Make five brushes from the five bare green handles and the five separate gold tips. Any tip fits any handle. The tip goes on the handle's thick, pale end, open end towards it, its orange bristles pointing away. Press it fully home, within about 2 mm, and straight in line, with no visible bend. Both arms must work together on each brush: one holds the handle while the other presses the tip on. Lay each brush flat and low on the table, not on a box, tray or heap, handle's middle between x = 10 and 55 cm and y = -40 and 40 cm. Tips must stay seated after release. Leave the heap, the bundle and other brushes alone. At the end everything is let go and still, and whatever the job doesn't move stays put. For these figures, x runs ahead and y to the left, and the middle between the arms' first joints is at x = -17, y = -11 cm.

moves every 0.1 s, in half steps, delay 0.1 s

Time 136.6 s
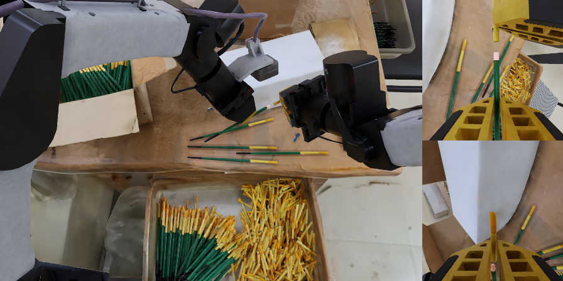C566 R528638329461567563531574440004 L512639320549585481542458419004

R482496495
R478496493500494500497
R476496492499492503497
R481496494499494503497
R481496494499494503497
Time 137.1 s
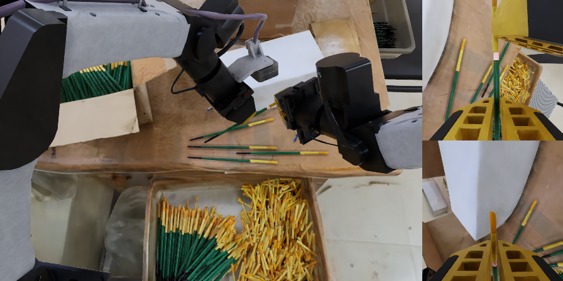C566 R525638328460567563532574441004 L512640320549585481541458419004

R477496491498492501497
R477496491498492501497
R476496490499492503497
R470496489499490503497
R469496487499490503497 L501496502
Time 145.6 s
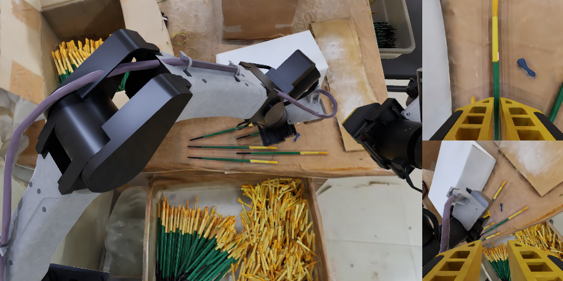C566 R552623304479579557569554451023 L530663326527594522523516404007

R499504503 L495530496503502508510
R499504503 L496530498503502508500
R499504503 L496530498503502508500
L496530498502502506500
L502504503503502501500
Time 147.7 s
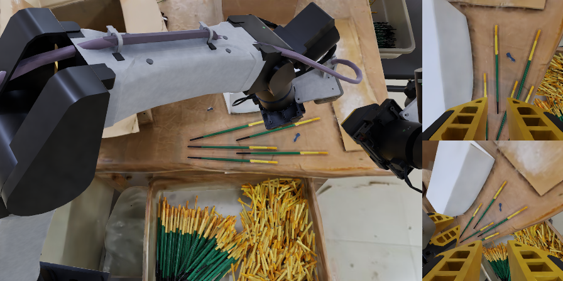C566 R552624304479580556569553451023 L528636322527594522522516404017

L512458504507498496500
L509468506505498497500
L504480507
L503488508504500499500
L503488508
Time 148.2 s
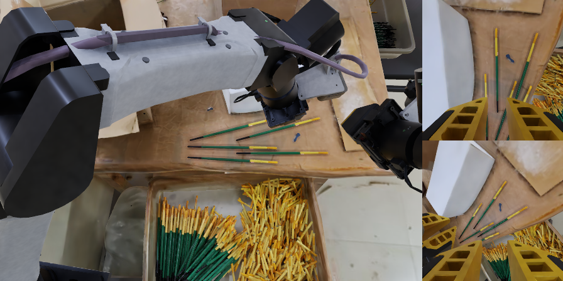C566 R552624304479580557569553451023 L529633322527594522522516404017

L503488508
L503488508
L502490506
L502490506
L502490506
L502490506
L502490506
L502490506
L502490506
L503490505
L502492503
L502494503
L501494502
L501494502
L501494502
L501494502
L501494502
L501496502
L499496503
L500496500
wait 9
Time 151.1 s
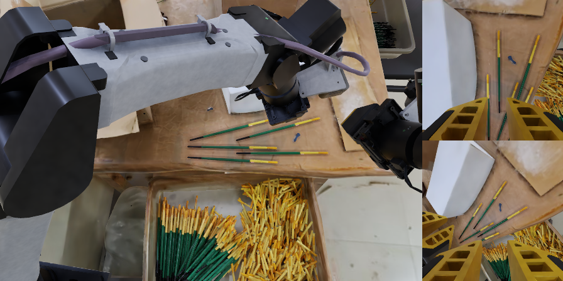C566 R552624304479580557569553451023 L529632323527593523522517404017

hold
hold
hold
hold
hold
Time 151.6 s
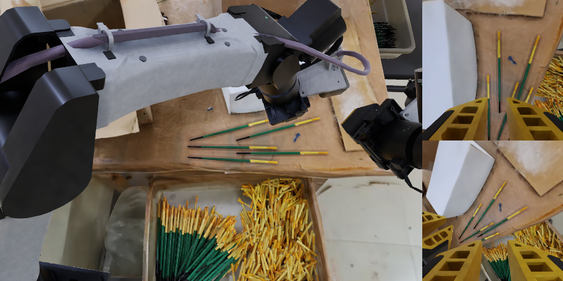C566 R552624304479580557569553451023 L529632323527593523522517404017

done
